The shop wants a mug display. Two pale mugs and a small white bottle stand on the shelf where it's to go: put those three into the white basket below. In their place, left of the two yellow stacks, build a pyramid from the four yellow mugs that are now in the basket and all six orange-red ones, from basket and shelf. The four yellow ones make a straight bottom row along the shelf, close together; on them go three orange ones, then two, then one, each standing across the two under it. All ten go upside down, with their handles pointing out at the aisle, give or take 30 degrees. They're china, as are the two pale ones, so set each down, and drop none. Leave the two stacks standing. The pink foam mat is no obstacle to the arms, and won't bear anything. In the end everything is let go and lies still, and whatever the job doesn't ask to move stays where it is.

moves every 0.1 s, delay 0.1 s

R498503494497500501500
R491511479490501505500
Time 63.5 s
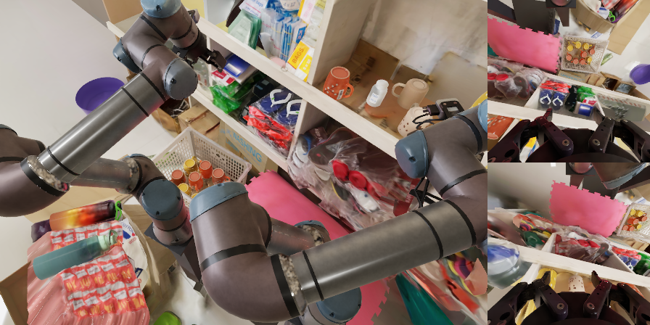C556 R621657363520589541412498547087 L473653445524587543412501548088

R481519458481501510500
R470523436472501514500
R460523421466500517500
R456518418466499518500
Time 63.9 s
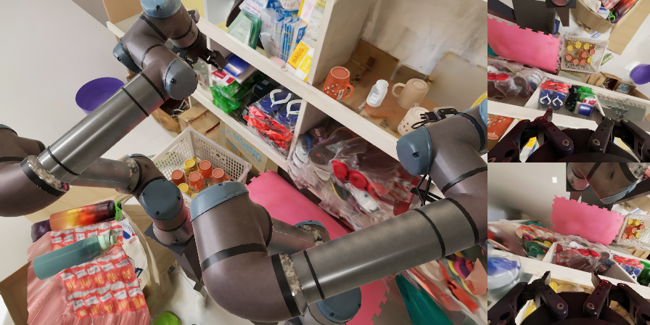C556 R617661355515595529412499548087 L473653445524587543412501548088

R461511430471498515500
R472505451480498511500
R483502470488498507500
R491500484494499503500
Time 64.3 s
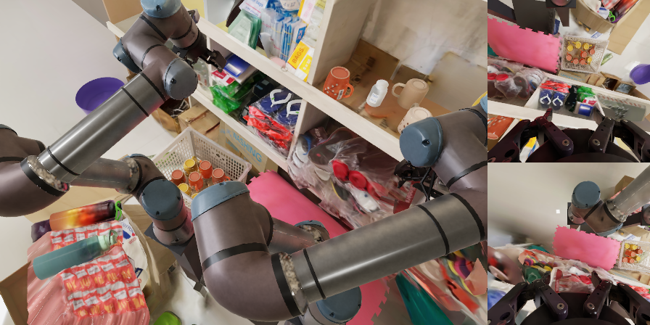C556 R608665338502600504412500548087 L473653445524587543412501548088

R496500493497499502500
R498499497
hold
hold
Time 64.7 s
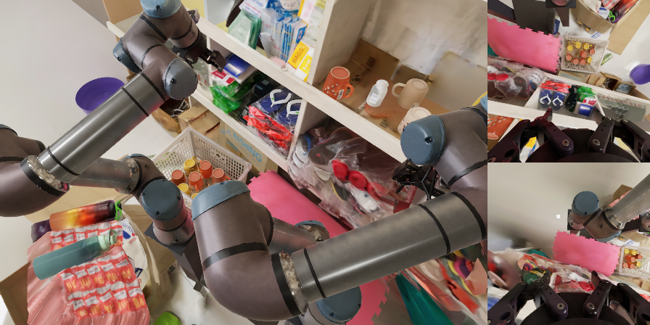C556 R606665335500600500412500547087 L473653445524587543412501548088

hold
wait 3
L504501501499500502500
L517505505498502507500
L537511510496504514500
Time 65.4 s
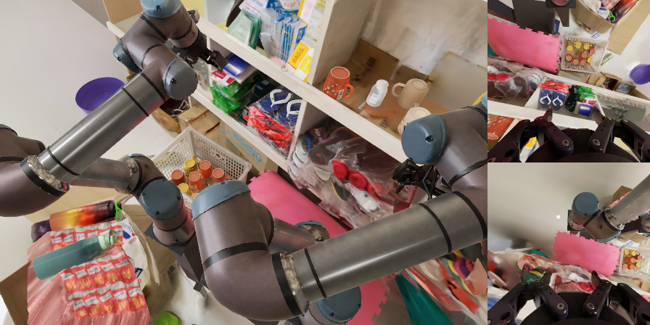C556 R606665335499600500411500547087 L473653445524587543412501548088

L561517513496507523500
L586522513496510531500
L609526508499513538500
L627528499503517543500
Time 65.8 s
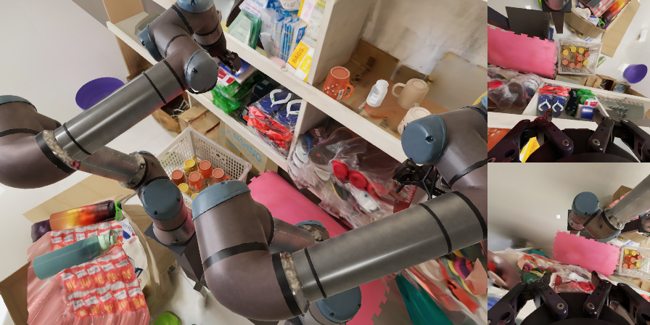C556 R606665335500600500411500547087 L486657448511592538416488552088

L603522496504514534500
L610522486508516534500
L613521476512518533500
L617522468514520532500
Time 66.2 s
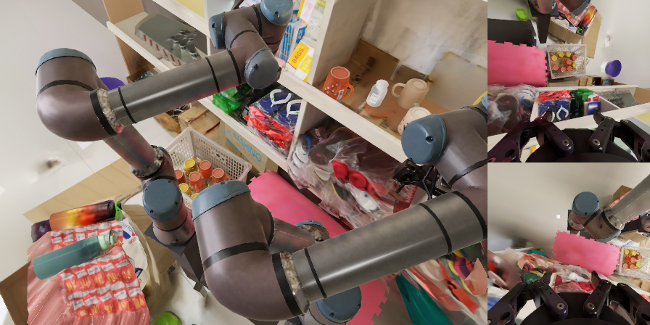C556 R606665335500600500411500547087 L510662449489591539429465561088

L610520464515520529500
L588516468512516522500
L560511476509511514500
L536506485505507508500
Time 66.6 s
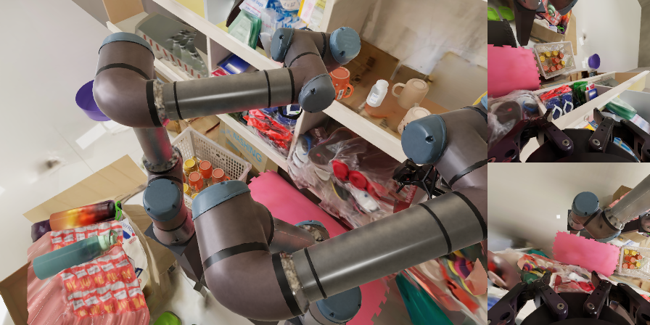C556 R606665335500600500412500547087 L539668441473581553453441565088

L519503492503504504500
L509501496501502502500
L505501498
L502500499
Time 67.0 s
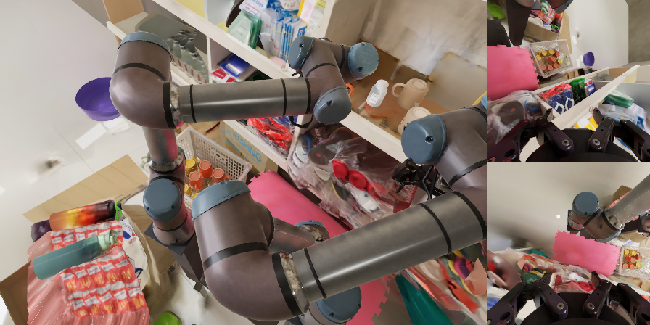C556 R606665335500600500412500547087 L545669439471577556458437565088

hold
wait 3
L503499500500499499500
L514498499498497497500
L530495498496494493500
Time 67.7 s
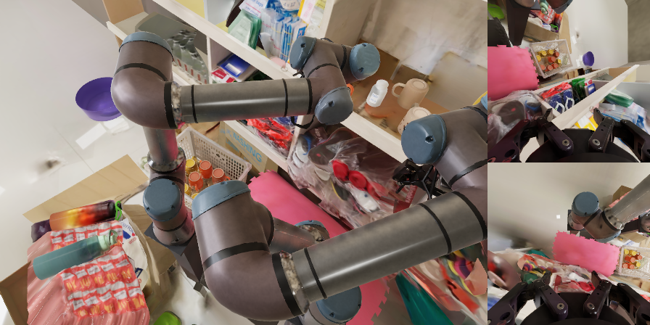C556 R606665335500600500412500547087 L546669438471577556459437566088

L548493498493490488500
L567490498490486484500
L584489499487483480500
L597489500485481477500
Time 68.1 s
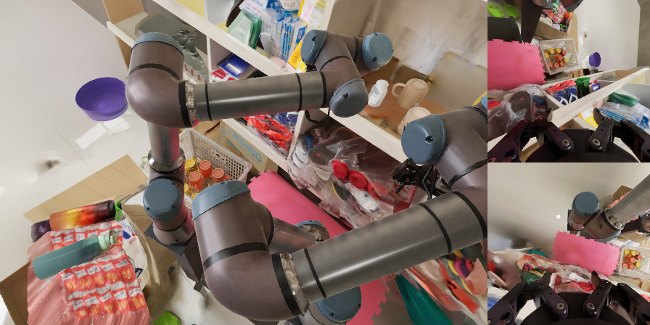C556 R606665335500600500412500547087 L556667438474582551449444565088

L606489502483480475500
L610491504482479474500
L610492506482480473500
L604494508482481474500
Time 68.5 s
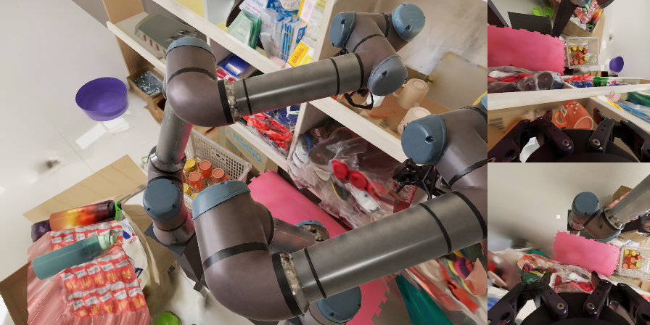C556 R606665335500600500412500547087 L581664438485592536429465561088

L595495509483483476500
L582497509485485479500
L567498508488488482500
L548499507491491487500
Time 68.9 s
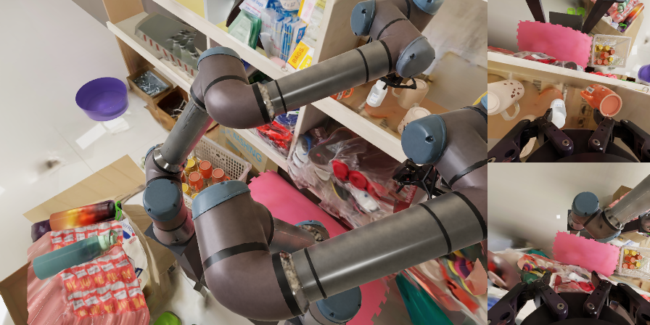C556 R606665335500600500412500547087 L602663440498597523417486554088

L531500505494494492500
L518500503496496495500
L509500502498498497500
L504500501
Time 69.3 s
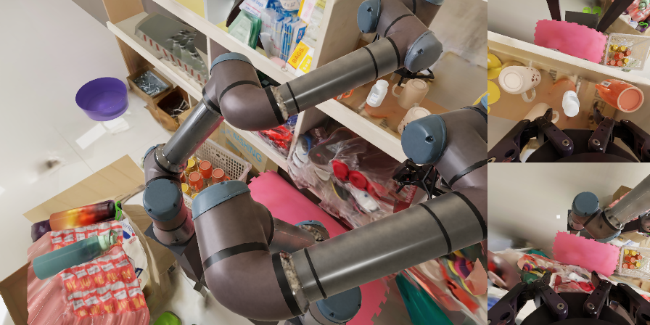C556 R606665335500600500412500547087 L613663442507598516412499548088

hold
hold
hold
hold
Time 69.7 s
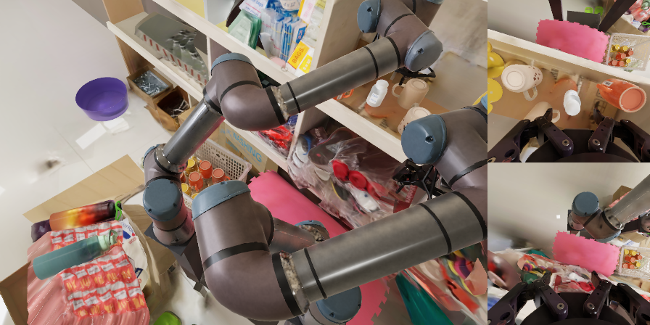C556 R606665335500600500412500547087 L614663442509598515412500548088

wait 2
L501509501
L503527503
L503545505
L502547506
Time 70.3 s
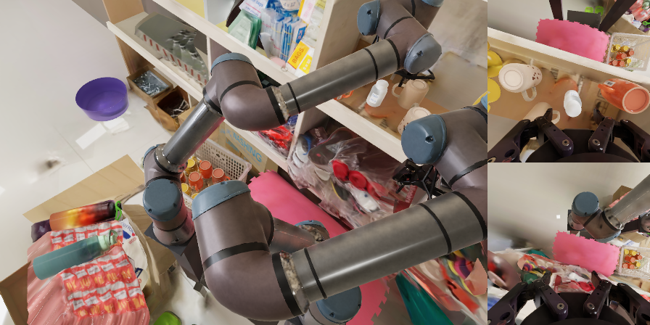C556 R606665335500600500412500547087 L615666443508599515412500547088

L500537504
L500524503
L499512501
L499504500
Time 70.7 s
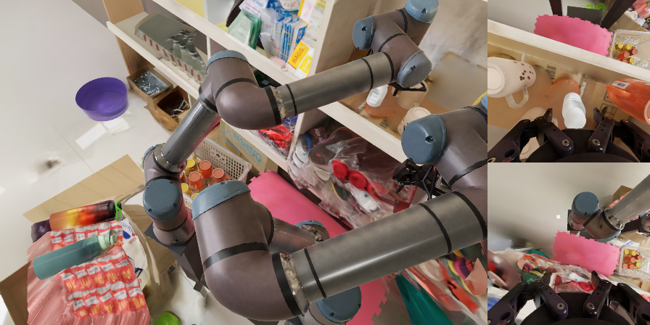C556 R606665335500600500412500547087 L615676444508599515412500547088

hold
L499498500
L500497500
L500497500
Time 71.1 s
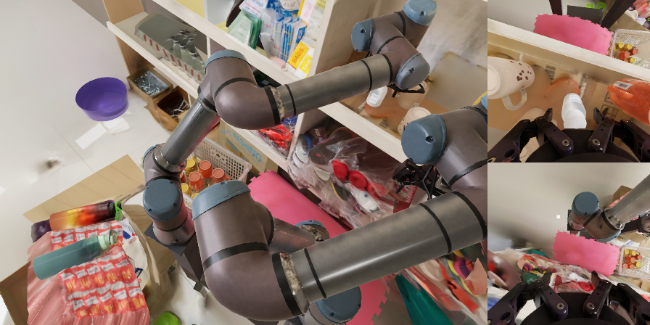C556 R606665335500600500412500547087 L615677444508598515412500547088

L500498500
hold
hold
hold
hold
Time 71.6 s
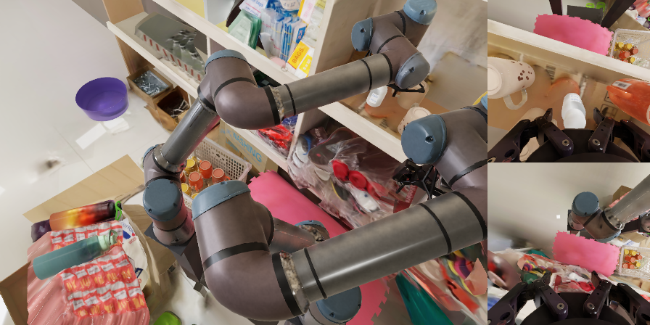C556 R606665335500600500412500547087 L615676444509598515412500548088

hold
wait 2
L500501500500500501460
L500501500500500501460
L500501500500500501460
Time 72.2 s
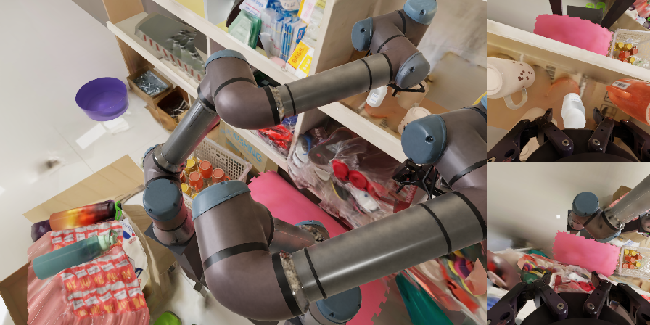C556 R606665335500600500412500547087 L615676444509598515412500548088

L501502500
L501502500500500500460
L501501500500500500460
L500501500500500500460
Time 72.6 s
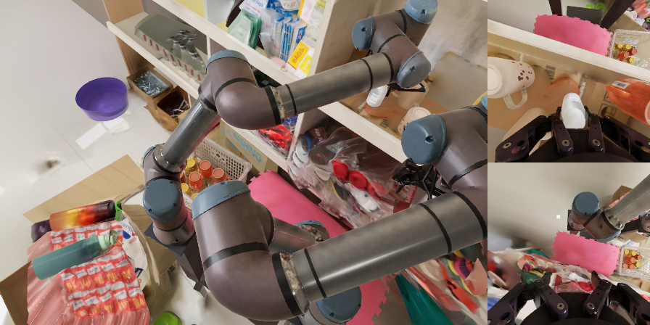C556 R606665335500600500412500547087 L615676444508599515412500548051

L500501500500500500460
L500501500500500500460
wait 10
L501491498502500496490
L502482496504500493490
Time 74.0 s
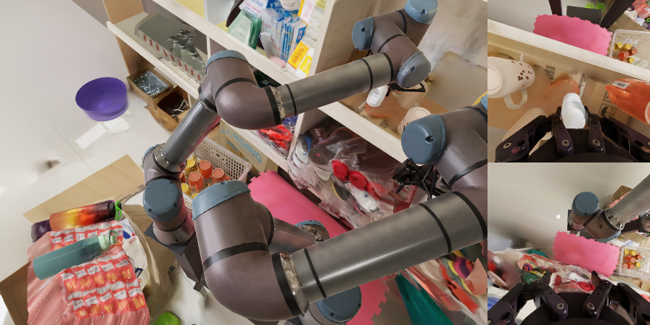C556 R606665335500600500412500547087 L615676444508598515412500547051

L502477491507501487490
L502472488510501482490
L501471486511502478490
L500473485512503476490
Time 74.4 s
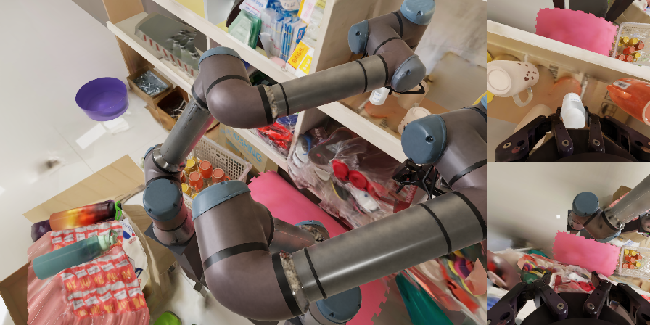C556 R606665335500600500412500547087 L616672442516597520412505548051

L499479488509503481490
L498485492506502487490
L498490495504501493490
L498493497502501496490
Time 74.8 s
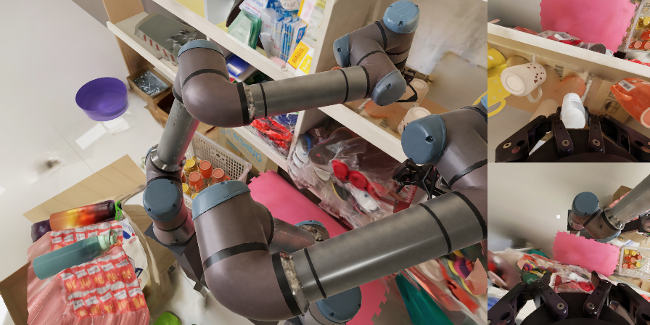C556 R606665335500600500412500547087 L616668439532591527415514551051

L498495499
L498496499
L499497500
L499498500
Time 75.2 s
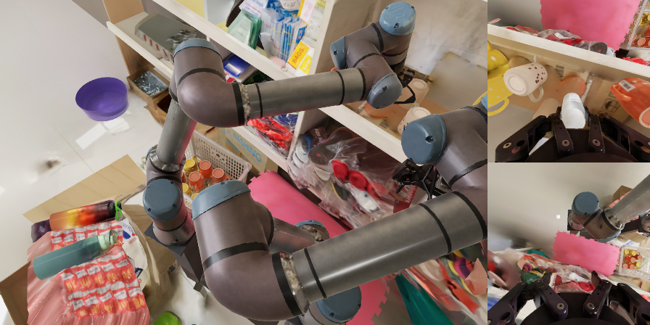C556 R606665335500600500412500547087 L616667439534590528416516551051

hold
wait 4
L496499498
L486496493499498500490
L469491485498497499490
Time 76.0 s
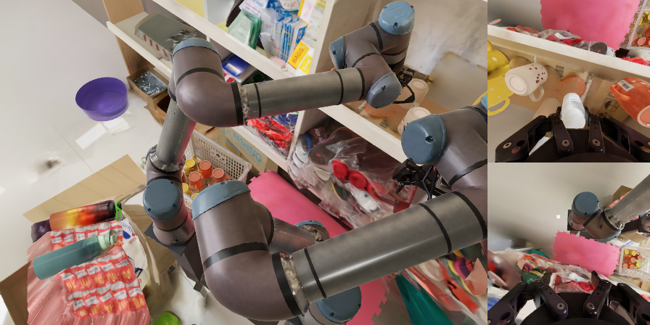C556 R606665335500600500412500547087 L615666439534589528416516552051

L448487476497495499490
L426486467496494498490
L405488460495492498490
L387493455494491498490
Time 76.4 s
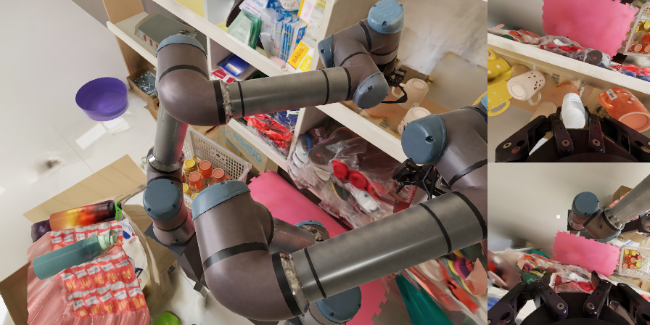C556 R606665335500600500412500547087 L604663434534590528414518548051

L372503452493490497490
L399506463494492498490
L393516463494492498490
L390527465494492498490
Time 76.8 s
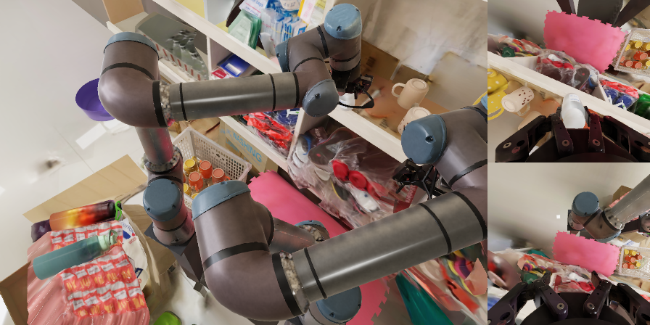C556 R606665335500600500412500547087 L577662423534591526411522541051

L381538464494491498490
L406533472495493498490
L407540474495493498490
L413545477495493499490
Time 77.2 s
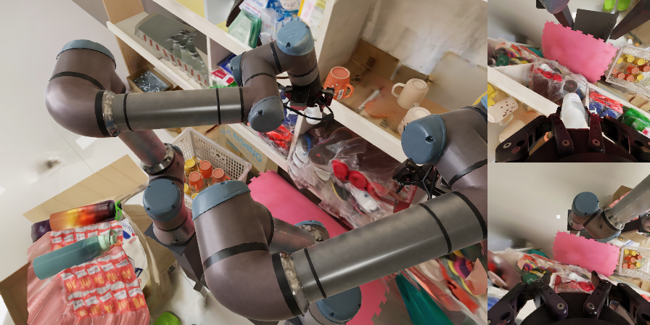C556 R606665335500600500412500547087 L551669414534591524409525533051

L417548479496493499490
L426547482496494499490
L444539487497495499490
L463527492498497499490
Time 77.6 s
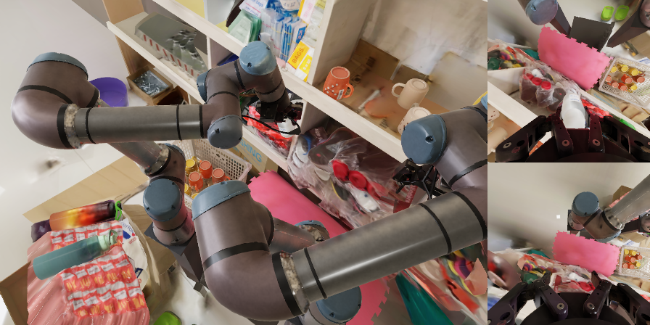C556 R606665335500600500412500547087 L532679409533592522408527527051

L479517495
L489509497
L495505498
L498503499
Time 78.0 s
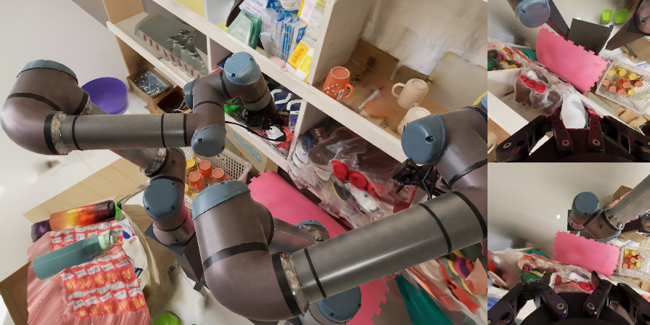C556 R606665335500600500412500547087 L525684407533592521407528525051

hold
hold
hold
hold
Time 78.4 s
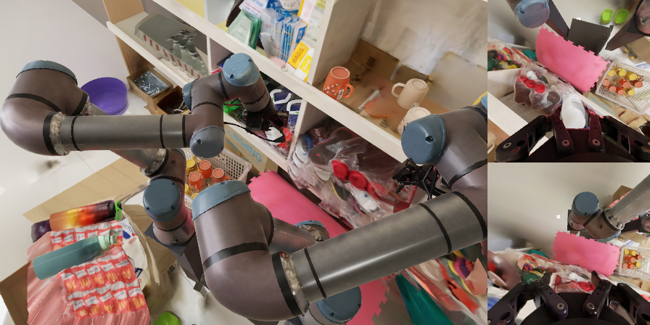C556 R606665335500600500412500547087 L524685407534592521407528525051

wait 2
L501504503500498501490
L503516509498494502490
L504535519496487505490
L503560531494479508490
L498586544491471510490
L488611555489463513490
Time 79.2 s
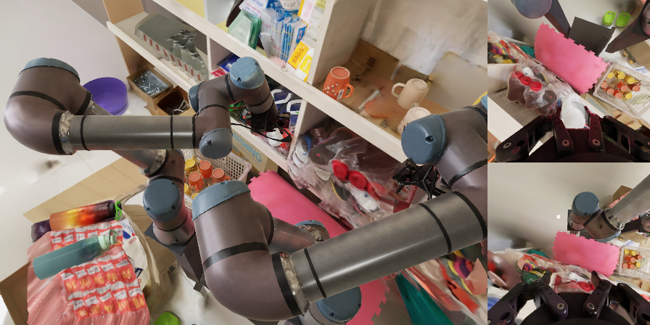C556 R606665335500600500412500547087 L525692411528593522405526515051

L487593545491470510490
L473608550490465512490
L456623551488459513490
L460601541490467511490
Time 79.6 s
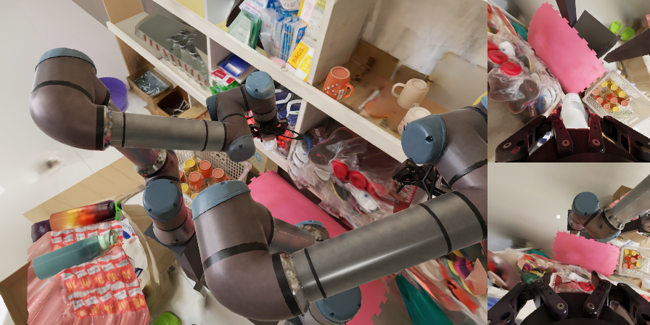C556 R606665335500600500412500547087 L522716423514597520402516486051

L441617541489460513490
L452586528492471510490
L433603526490464512490
L413616520489458513490
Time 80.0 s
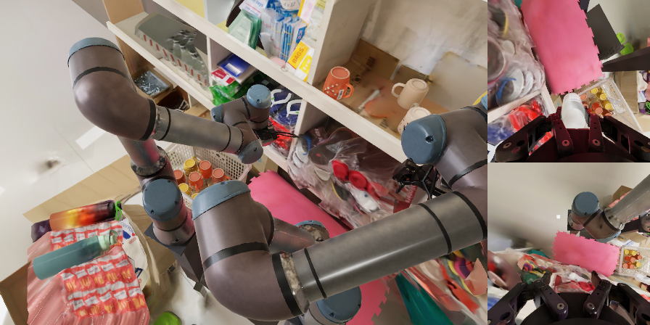C556 R606665335500600500412500547087 L511742433499599513410505457051

L425595514491465511490
L408603505490460513490
L431574500492471509490
L417581491491467511490
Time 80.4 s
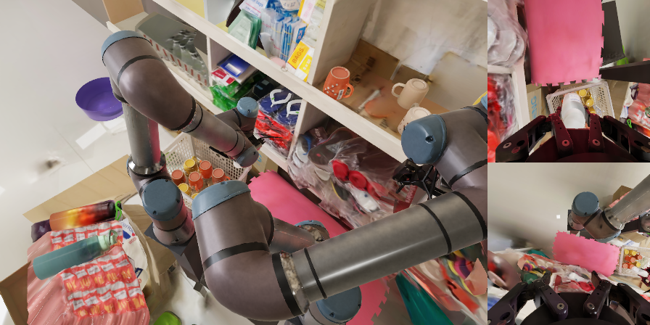C556 R606665335500600500412500547087 L492767437487599502428492431051

L408582481490464512490
L425565482492471510490
L420564474492469510490
L425557469492471510490
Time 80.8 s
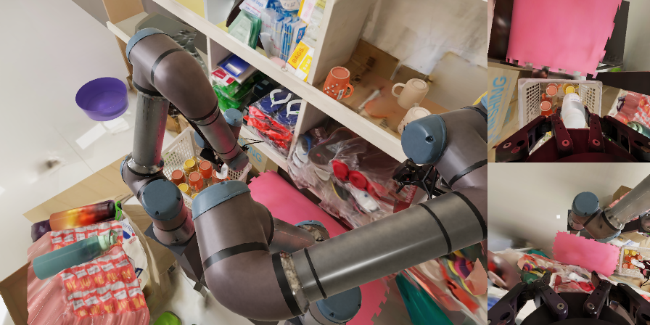C556 R606665335500600500412500547087 L472786433479597490450481415051

L431551467493473509490
L444539471494478507490
L462526479496485505490
L477515487497491503490
